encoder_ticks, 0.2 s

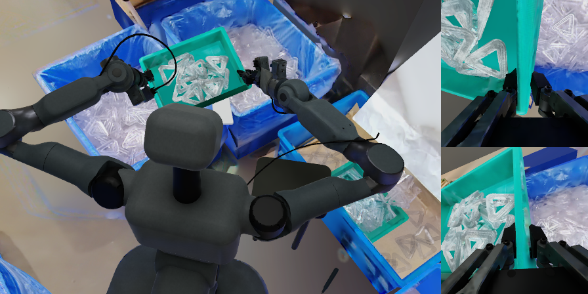R joints -148 -35 117 106 111 -23 9, 602 -18 611, 59 68 -43, 64 -72 -26, 17. L joints 94 13 -76 -125 15 -2 65, 494 295 595, 66 -2 -76, -45 79 -42, 17. Camera -434 -190 1720, 53 13 -84, 23 -97 0
359,1649,3380,3250,3311,1788,2145,17,3120,2198,1187,626,2214,2020,2784,17

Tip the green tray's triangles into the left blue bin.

381,1583,3351,3194,3322,1804,2129,0,3108,2173,1189,656,2228,1984,2802,0
